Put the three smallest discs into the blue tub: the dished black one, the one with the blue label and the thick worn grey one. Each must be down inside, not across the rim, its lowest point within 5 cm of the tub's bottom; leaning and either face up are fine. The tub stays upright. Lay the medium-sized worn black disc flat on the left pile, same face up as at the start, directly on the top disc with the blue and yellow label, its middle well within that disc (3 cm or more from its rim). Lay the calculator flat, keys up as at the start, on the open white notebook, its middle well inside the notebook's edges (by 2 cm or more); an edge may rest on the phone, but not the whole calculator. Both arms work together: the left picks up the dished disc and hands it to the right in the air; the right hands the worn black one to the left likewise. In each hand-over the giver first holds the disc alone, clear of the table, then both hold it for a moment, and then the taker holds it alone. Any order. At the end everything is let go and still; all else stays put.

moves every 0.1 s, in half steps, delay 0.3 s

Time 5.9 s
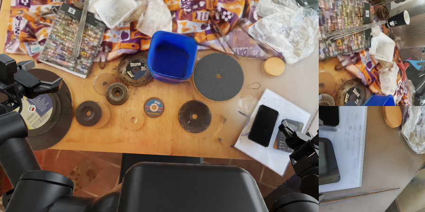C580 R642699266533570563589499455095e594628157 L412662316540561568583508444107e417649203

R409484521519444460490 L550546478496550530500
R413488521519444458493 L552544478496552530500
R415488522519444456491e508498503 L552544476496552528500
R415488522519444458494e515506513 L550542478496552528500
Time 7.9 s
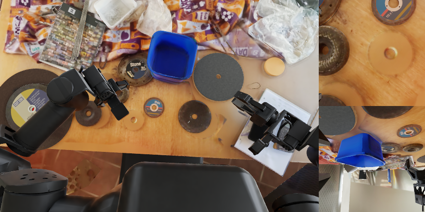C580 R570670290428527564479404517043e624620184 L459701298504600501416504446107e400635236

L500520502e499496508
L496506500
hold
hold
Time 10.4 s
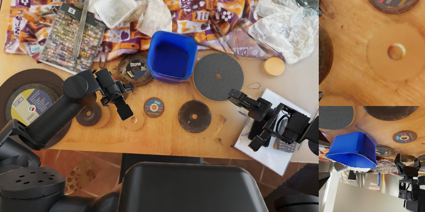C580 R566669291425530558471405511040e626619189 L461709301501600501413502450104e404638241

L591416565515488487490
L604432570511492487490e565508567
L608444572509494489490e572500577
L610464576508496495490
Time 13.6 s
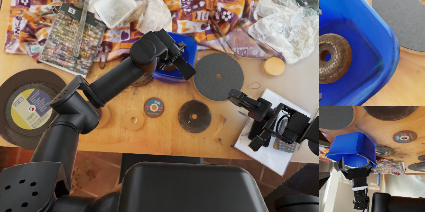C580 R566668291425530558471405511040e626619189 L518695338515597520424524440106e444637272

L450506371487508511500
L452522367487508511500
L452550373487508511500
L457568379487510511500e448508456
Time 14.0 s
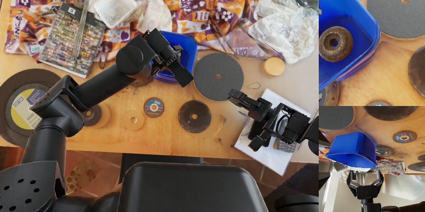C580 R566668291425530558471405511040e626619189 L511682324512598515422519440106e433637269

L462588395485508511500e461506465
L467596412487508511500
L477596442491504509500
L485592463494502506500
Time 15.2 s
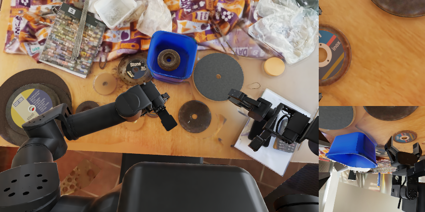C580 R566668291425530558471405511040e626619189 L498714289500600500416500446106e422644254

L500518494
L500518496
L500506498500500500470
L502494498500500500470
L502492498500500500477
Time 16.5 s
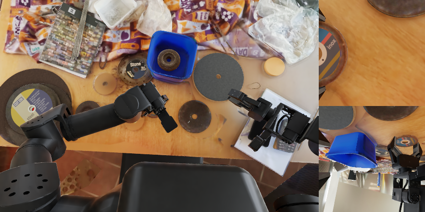C580 R566668291425530558471405511040e626619189 L498711288500600500416500446093e421643253

L502498502
hold
L502480502
L502464502
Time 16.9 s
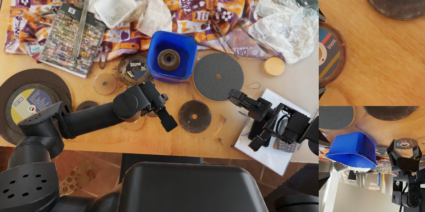C580 R566668291425530558471405511040e626619189 L497709288500600500416500446093e420642255

L502424506
L501392508
L517386541515494487490
L529396568526488478490e486468533
L536428598525488480490e503470544
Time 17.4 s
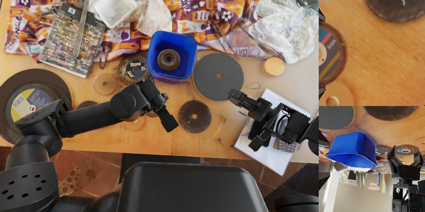C580 R566668291425530558471405511040e626619189 L497699288499600499416499446093e419640257

L541454615519492485490
L544474625513492489490
L544480627510494493490
L544486629506496496490
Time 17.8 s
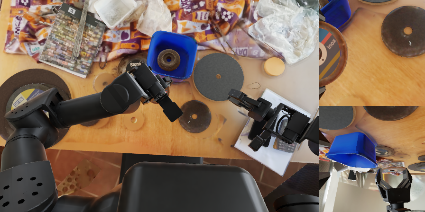C580 R566668291425530558471405511040e626619189 L503682302511599513421517442093e419636263

L542486629504496498490
L535512612504496498490
L531538592
L516574549
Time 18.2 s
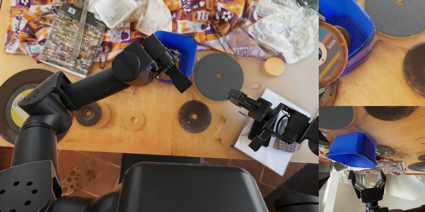C580 R566668291425530558471405511040e626619189 L512680326515597518423523440093e430633272

L508592521
L500596504
L500592498
L502564498
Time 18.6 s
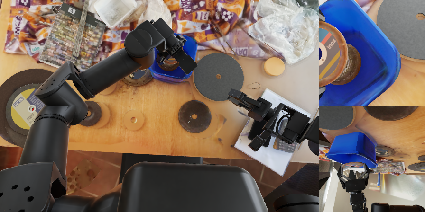C580 R566668291425530558471405511040e626619189 L517689341517596521425526440093e441630278

L500544498
L500518500502500500514
L500506498500500500514
L502500498500500500512
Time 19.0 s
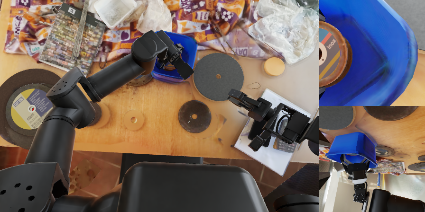C580 R566668291425530558471405511040e626619189 L518704341516597520424525440093e445633276

hold
hold
hold
hold
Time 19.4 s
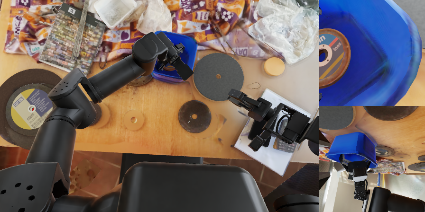C580 R566668291425530558471405511040e626619189 L518706341516597520424525440106e445633276

L500482498
L498464496
L496426498
L494396498
L473394488500496498500
L450410474500490498500
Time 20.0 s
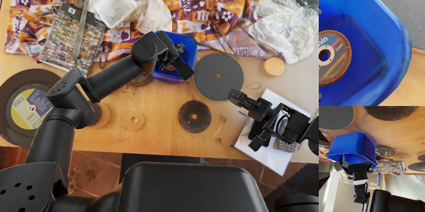C580 R566668291425530558471405511040e626619189 L517701340515597520424524440106e443633276

L414454454496484500500
L395488440494480500500
L381512435490476503500
L383514433490476503500
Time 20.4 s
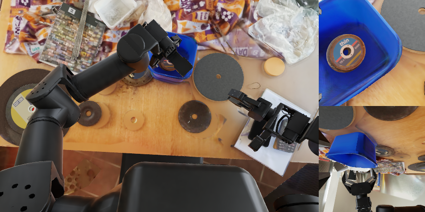C580 R566668291425530558471405511040e626619189 L509683336514597520427524435106e432631275

L385518435492478503500
L383524433492478503500
L383528435490476501500
L383532435490476503500
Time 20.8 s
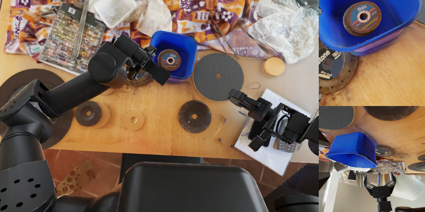C580 R566668291425530558471405511040e626619189 L486684324510598516439519423106e414631263

L383532437492476503500
L385534433490478503500
L383532435490478505500
L383532435490476505500
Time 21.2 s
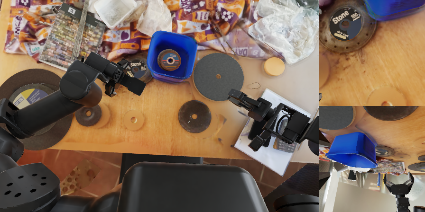C580 R566668291425530558471405511040e626619189 L463690311506599512452513413106e397625249

L381532435490476505500
L379532435490476505500
L385536439492478505500
L391538442492480505500
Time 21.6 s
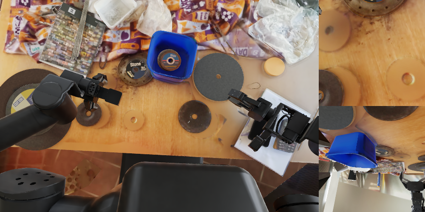C580 R566668291425530558471405511040e626619189 L440696298504600506467507406106e385612238

L423554458492486505500
L450566476494492504500
L485560485
L494544494
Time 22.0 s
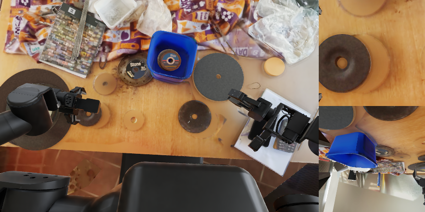C580 R566668291425530558471405511040e626619189 L419704287501600502482502402106e379596234

L500522500
L498508498
hold
hold
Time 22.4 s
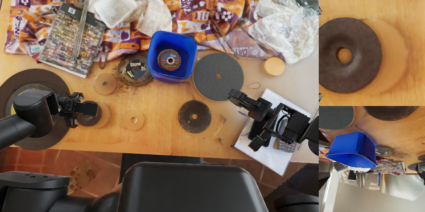C580 R566668291425530558471405511040e626619189 L416714285500600500484500401106e380601233

L492510501
L488520501
L492524499
L500522498
L508514497
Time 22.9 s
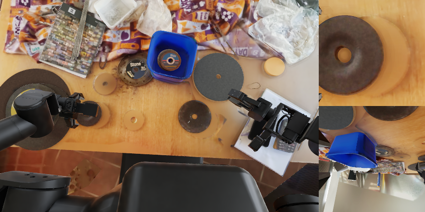C580 R566668291425530558471405511040e626619189 L415715285500600500484500401106e380603233

L514508497
L510502499500500500481
L506500502500500500481
L502500498500500500484
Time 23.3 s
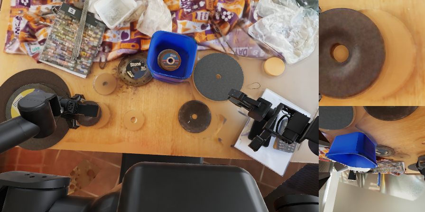C580 R566668291425530558471405511040e626619189 L415719284500600500484500401106e381606232

L502500496500500500485
L502480498500500500485
L502458498
L500450504
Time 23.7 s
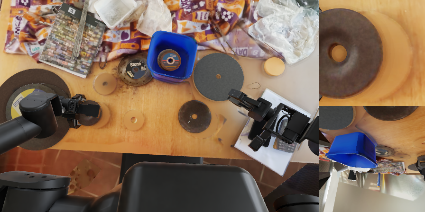C580 R566668291425530558471405511040e626619189 L416718285500600500484500401104e381606233

L500454504
L500476502
L500490502
hold
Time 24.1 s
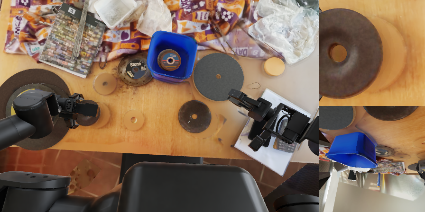C580 R566668291425530558471405511040e626619189 L416711284500600500484500401104e379600233

hold
hold
hold
R480500498 L515494507500502496490
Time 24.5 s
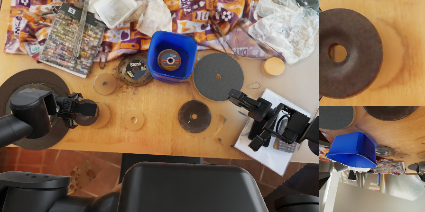C580 R566668291425530558471405511040e626620189 L416709284500600500484500401104e379598234

R460502497 L531488512500504494490
R419504492 L566474523497508488490
R395504490 L593462533497512484490
R369500486 L612454544498512480490
R361502489 L618452545498512478490
R355500487 L620450545498514478490
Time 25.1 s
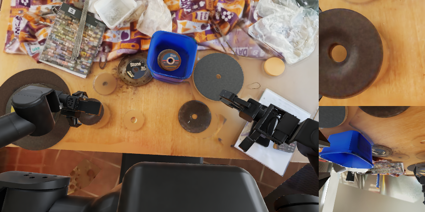C580 R556670291425531559470405512040e622624187 L424706285505600497480498402104e380601234

R355498487 L618450545498514480490
R357498487 L613452541498512480490
R357498489 L611456536499512482490e551570532
R379498489 L598460521499508488490e548560526
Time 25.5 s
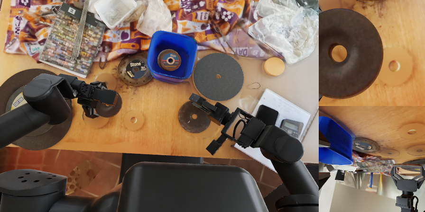C580 R529672288426532559469406512040e610636186 L447697293518598492471498404104e385613238

R397498492 L591464507501504490490
R427500494 L578468492502504494490
R445500494 L573474480
R474500498 L555480482
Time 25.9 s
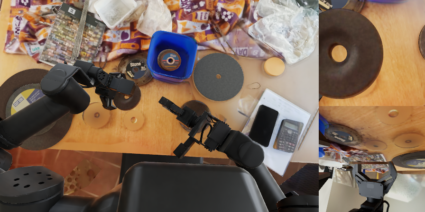C580 R504672286425531559470405512040e595647186 L467690297527596489465499406104e394625244

R490500501 L541484487
L518492497
L508496499
hold
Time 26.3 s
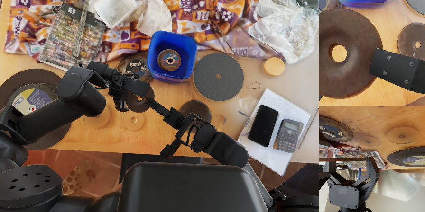C580 R495672285425530558471405512040e588650187 L479685294529595489464500407104e399630247

hold
R500500500502500500460
R500500500502500500460
R500500498500500500471
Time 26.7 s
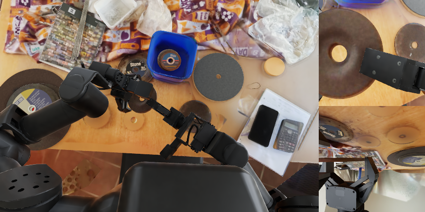C580 R495672285425530558471405512040e588650187 L481685294529595489464500407104e400631248

R500502498500498500491
R500502498500498500495
R500502498500500500494
R500502498500500500494
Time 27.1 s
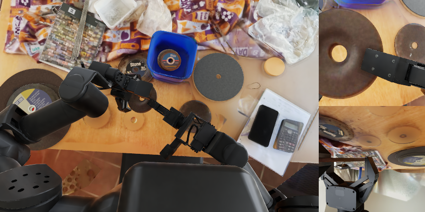C580 R495672286425530559471405511006e588650187 L481684294529595489464501407104e400631248

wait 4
L502500500500500500514
hold
L482504505
L463508515
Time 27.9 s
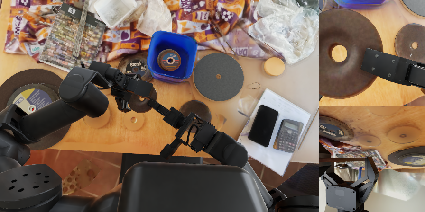C580 R495672286424529559471405511006e588650187 L481684294529595489464501407104e400631248

R507492515496504498494 L439514517510498497500
R514486531492508497494 L433514511519500491500
R531466570487516491494 L445506490527502488490
R545456597481522485494 L464498479535502485490
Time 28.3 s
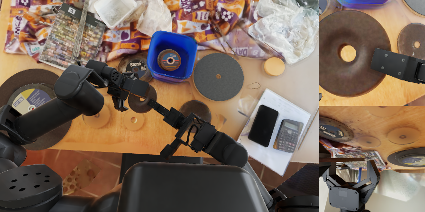C580 R495673285425531558470405512006e588650188 L477685296530595490463503407106e397628246

R557450616479528486494 L479496465535504481485
R561454620479530486494 L481498461533506483491
R565468619479528484494e490510611 L483496459535506485488
R569476619479528484494e505498622 L487496457535506483492
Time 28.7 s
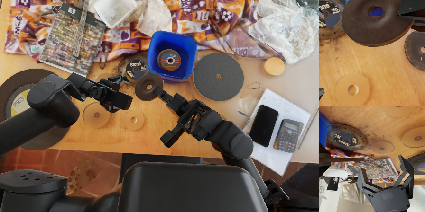C580 R502669298435546561464411529006e584653195 L469685296541590512464528411097e385614236

R563500610481524483494 L487498455533506483488
R550516601483522487494 L487500455531506486492
R526550572487514493494 L489500455533506483488
R508568552496506496494e515488541 L489498457533506483492
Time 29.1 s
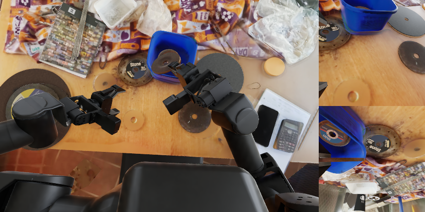C580 R516666320455564562462423552006e581655214 L467682291554577535467557425083e378591235

R496580526e526488524 L487502459533504483488
R495572518 L489500465535504483492
R495552508 L494500468535504483488
R498536504 L498500472535504481492
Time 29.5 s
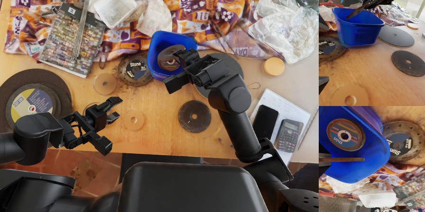C580 R520677333463570561463429560006e580654225 L466679284565557551474579445069e378583237

R500516502498500498514 L504502480535504481488
R500506498494500496500e517492515 L509504485535504483492
R500500498490500495514e516488527 L518502495535502481488
R504502500485500489506 L524504500535502481492
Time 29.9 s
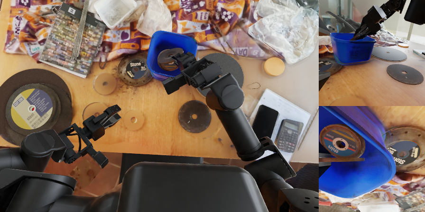C580 R520687335464571560462430561007e581653227 L466677279573532560485594469056e378591232

R504510498477500484519 L520504504529502486492
R504516496471500482518 L512502505519502491500
R504520494466500480524 L504500504510500495500
R506522494464500479516e489472567 Le503510486
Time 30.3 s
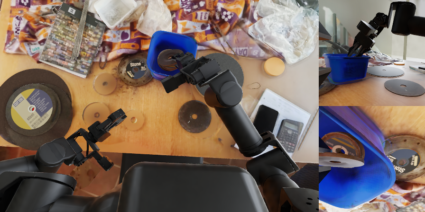C580 R520690333469580552458439568023e582651232 L471677278577506563497600494044e379605223

R504514500475500484513e498472556 Le501504488
R506506506487500487507 L496502498
R504504502494500494500 L498504498
hold
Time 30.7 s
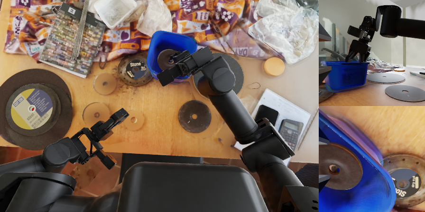C580 R521695331480593530452464580050e579648241 L472677279578499563500600501041e381611220

hold
hold
hold
hold
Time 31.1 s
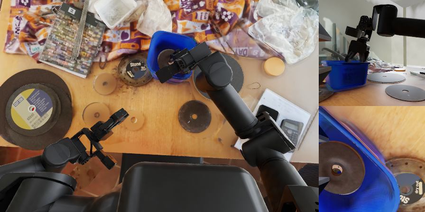C580 R522695331484595526450469581055e579646245 L472677279578500563500600500041e381611219

hold
R500482498
R502462498
R505426492500502500500
R511400483
R522418448494512498506e542490497
R536452415486520495506e553494480
R542502391479524490511
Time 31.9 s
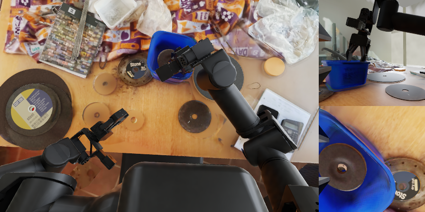C580 R523686329485596525450471582055e580646245 L472677279578500563500600500041e381611219

R541532383477526492508
R541568383473526492512
R542584394473528492508e552492468
R537592411477524490510
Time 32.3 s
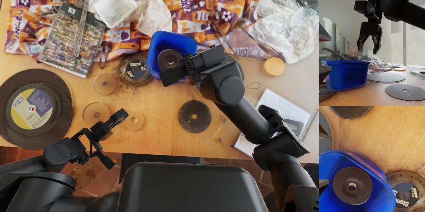C580 R530678312492598516463482591064e588645241 L472677279578500563500600500041e381611219

R532592421479520492506
R520590444486514495505
R514586467492508497500e505502486
R505566484494504498500e506496502
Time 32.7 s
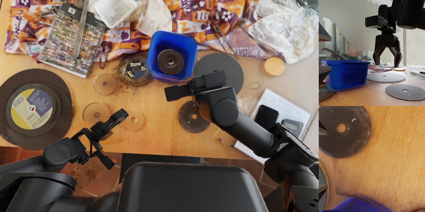C580 R538694293499600500481500598076e595646233 L472677279578500563500600500041e381611219

R506544494
R502520500
R500508498
hold
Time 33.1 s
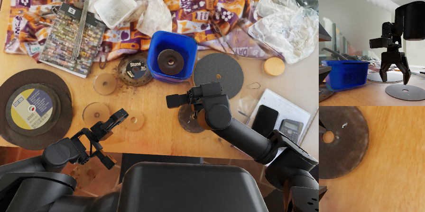C580 R540709287501600494486506599079e595647230 L472677279578500563500600500041e381611219

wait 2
R498512496
R496524494
R496522494
R498514496
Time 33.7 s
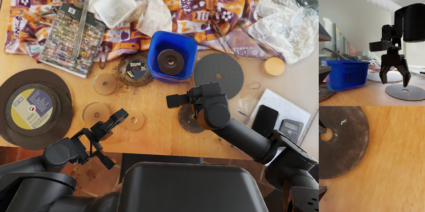C580 R541711288501600494486506599079e595647230 L472677279578500563500600500041e381611219

R500508496e511492509
R500506494e513490509
R505504484
R506504473
